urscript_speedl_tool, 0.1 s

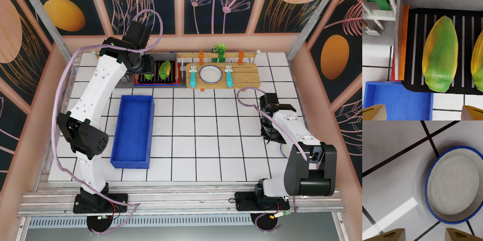R 386 868 394, 47 88 3, 80 -42 -43, 28. L -152 671 594, -1 84 54, 100 -2 5, 48. Camera 945, 0 88 48, 100 0 0

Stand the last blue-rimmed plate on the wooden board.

speedl(in_tool([0.000, 0.000, 0.000, 0.00, 0.00, 0.00]), a=5) # right
rq_move(179) # right
speedl(in_tool([0.000, 0.000, 0.000, 0.00, 0.00, 0.00]), a=5) # left
rq_move(121) # left
